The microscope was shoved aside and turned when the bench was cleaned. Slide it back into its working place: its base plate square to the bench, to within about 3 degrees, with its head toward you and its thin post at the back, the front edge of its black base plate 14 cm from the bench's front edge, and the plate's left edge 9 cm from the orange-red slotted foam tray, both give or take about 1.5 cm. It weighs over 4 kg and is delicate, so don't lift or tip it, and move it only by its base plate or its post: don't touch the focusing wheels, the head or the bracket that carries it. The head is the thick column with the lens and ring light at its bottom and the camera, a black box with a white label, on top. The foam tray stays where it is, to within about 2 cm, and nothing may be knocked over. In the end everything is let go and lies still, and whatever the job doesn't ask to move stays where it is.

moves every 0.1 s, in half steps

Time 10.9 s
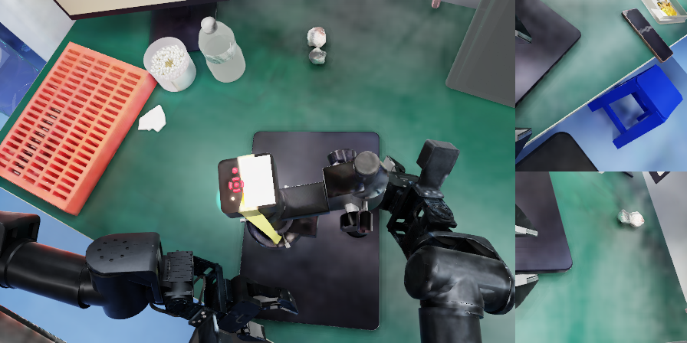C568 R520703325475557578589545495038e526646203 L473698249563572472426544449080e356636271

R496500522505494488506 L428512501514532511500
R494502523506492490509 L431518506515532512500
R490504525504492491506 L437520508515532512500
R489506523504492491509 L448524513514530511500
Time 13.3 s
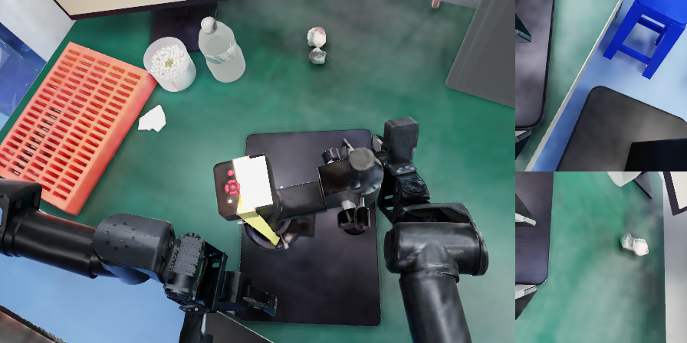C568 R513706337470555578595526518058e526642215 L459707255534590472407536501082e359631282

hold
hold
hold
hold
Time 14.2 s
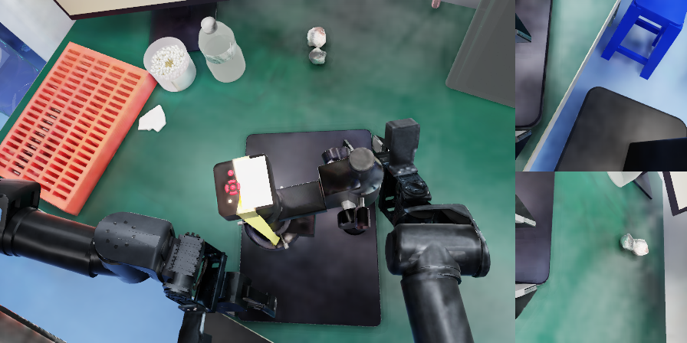C568 R513706336471555578595526517057e527642215 L459707254535589470407537502082e359631282

R466492499502500508500 L500498496497506499500
R442492501503492510500 L509494500498502496500
R427494506503486510500 L514494497501496497500
R412494509501480511500 L517494494501490497500
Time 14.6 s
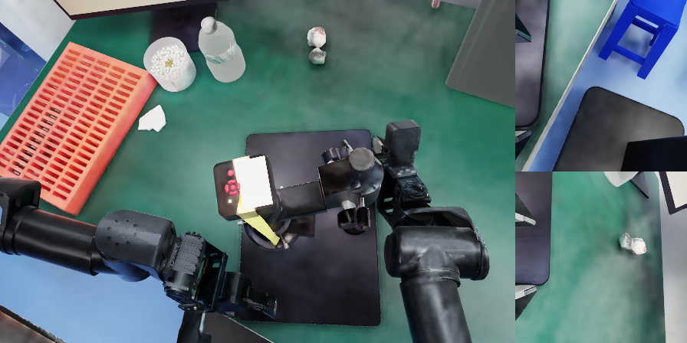C568 R513705336471554579595527517059e527643214 L459707254535589470407537501083e359631282

R500500500500500500500 L500500500500500500500
R500500500500500500500 L500500500500500500500
R490502503
hold
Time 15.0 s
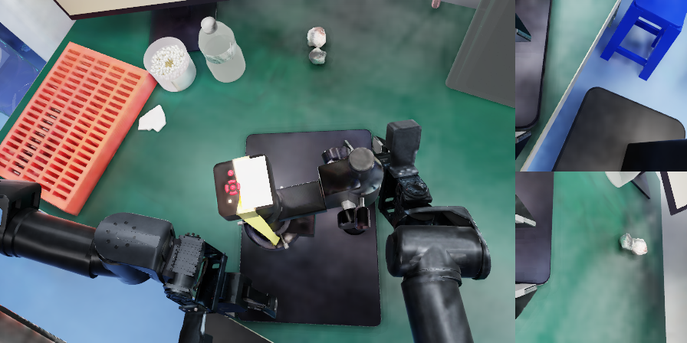C568 R513705336470554579595527517057e527643214 L459707254535589471407537500083e359631282

hold
hold
R501498502500502500514 L500502500500504500500
R501498502501504502500 L496502500501510502500
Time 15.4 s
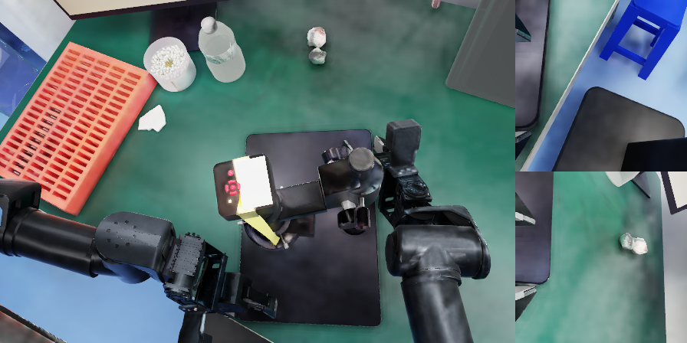C568 R513705336471554579595527517064e527643214 L459707254534589470407537502082e359631282

R495498503501502502495 L498500501501506502500
R489498501501500502488
R482498500502498504491 L505498502502500499500
R475496499 L508496503
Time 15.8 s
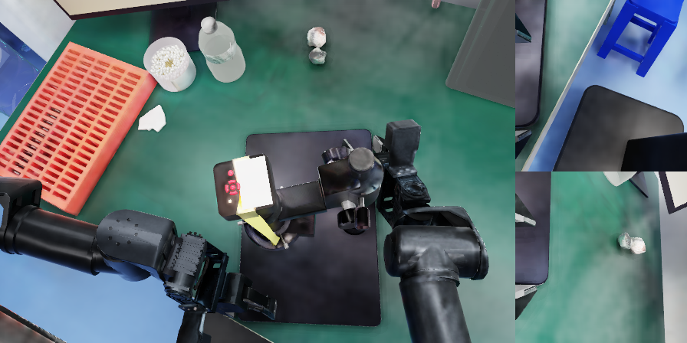C568 R513705336471554579595527516058e526643214 L459707253533589469407536504081e360631282

R469496500501496506500 L510494502501500497500
R462496501499494507500 L513494503
R460496500499494507500 L514492502
R458496501502494508500 L514492502502500495500
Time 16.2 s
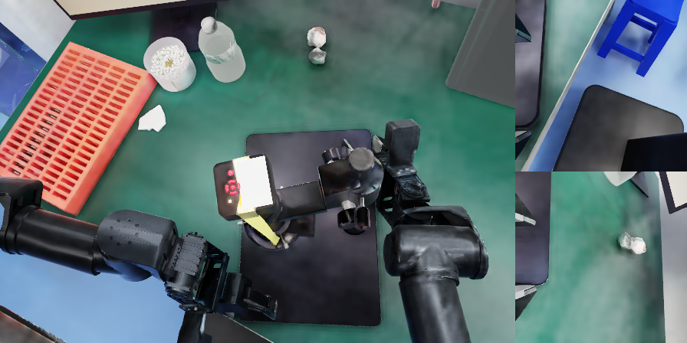C568 R513705336471554579595527516059e526643214 L459707253533589469407536504082e360631282

R455496500502494508500 L514492502
R453496500502494508500e502498504 L514490502
R449494501500492509507e501496506 L517490503
R446496500499488507500 L517490503
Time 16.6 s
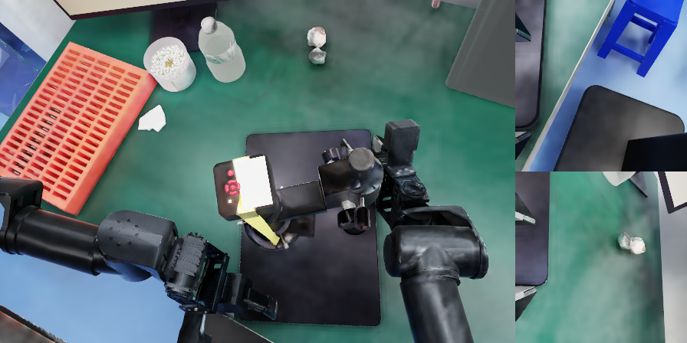C568 R512705337471554579595527516061e527642214 L459707253533589469407536504083e360631282

R443494502502488508500 L518490500500496496500
R441494503502488508500 L518490500500496496500
R438494502502488508500 L517490498502496495500
R437494503500488509500 L519490497502496495500
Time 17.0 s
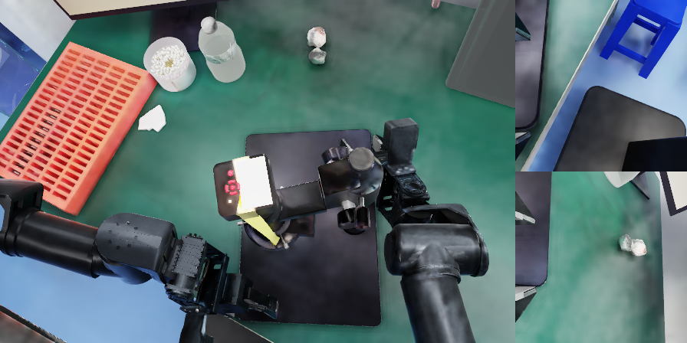C568 R512705337470554579595527517062e528642215 L460707253534589471407536502085e360632282

R434494502500488509500 L518488495499496494500
R430492504503486510500 L518488495499498494500
R430492504503486510500 L518488495499498494500
R429492502501486511500 L517490494500496496500
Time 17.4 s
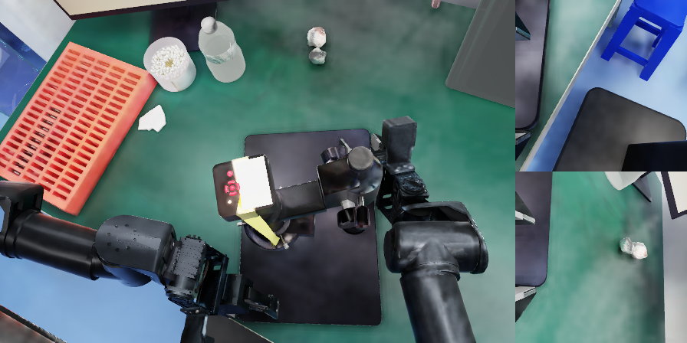C568 R511706337469554578595526519062e528641216 L460707253535589471407537500085e360632281

R428492503501486511500 L517490494500496496500
R428492503501486511500 L517490494
R426492504501488511500e496498513 L517490494500498496500
R425492502501488511500e496496513 L518490495500496496500
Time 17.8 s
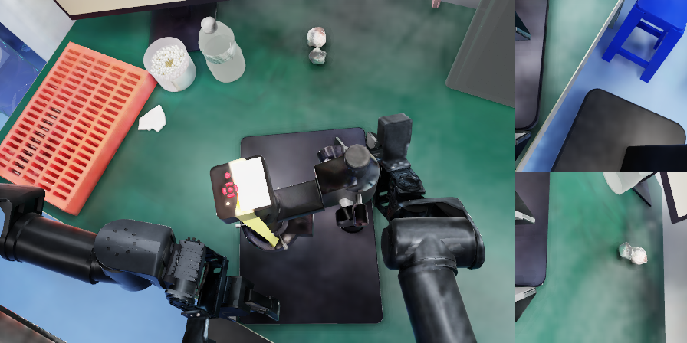C568 R510705339467554578594527521061e528641218 L461707252536589472407536498085e360632280

R432494499500486509500 L517492498500496496500
R500500500500500500500 L500500500500500500500
R500500500500500500500
R503500496
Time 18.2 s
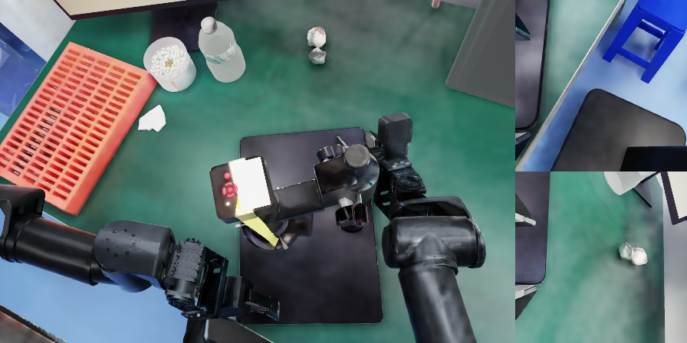C568 R510705339467554577594527522058e527641218 L460707252536589472407536497085e360633280

R503500496
hold
hold
hold
R507498496
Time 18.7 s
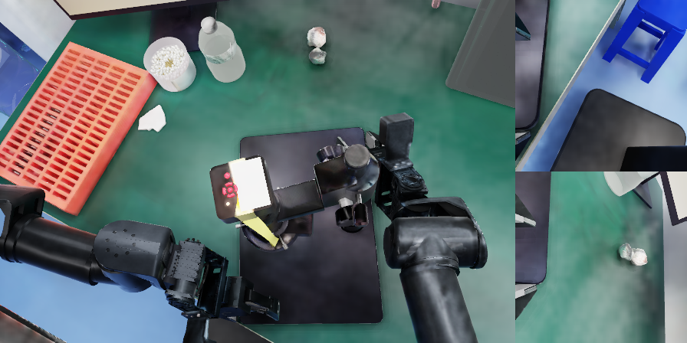C568 R510705338466554577594527522057e528641218 L460707252536589472407536497085e360633280

R517494494
R531490486
R544488480
R552486465498508501500
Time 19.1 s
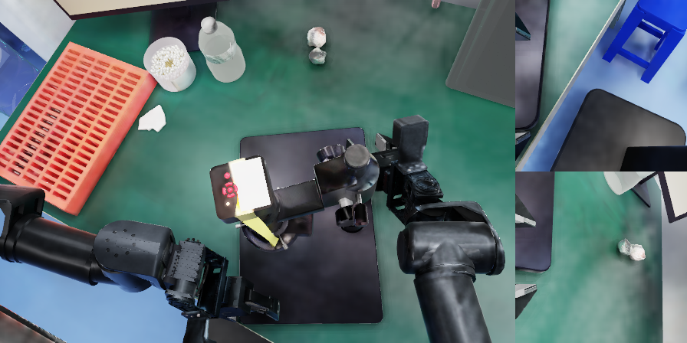C568 R516703335466554577594528522057e532640214 L460707252536589472407536497085e360633280

R554484452495516503500
R535492464496512502500
R530494458495514503500
R533490445490522507500
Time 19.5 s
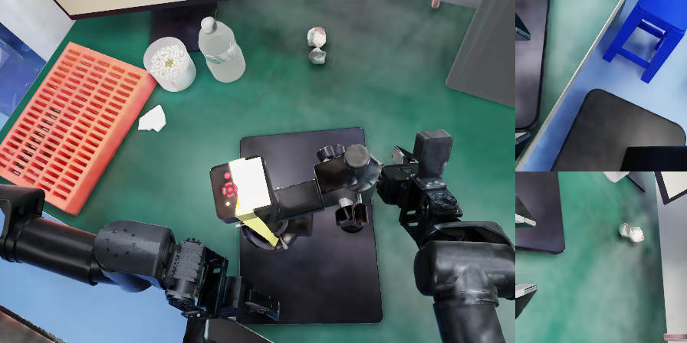C568 R523700327473556578594532510057e535640205 L460707252536589472407536497085e360633280

R533494450491520505500
R526496446493520504500
R525494435492524506500
R523498443493518504500
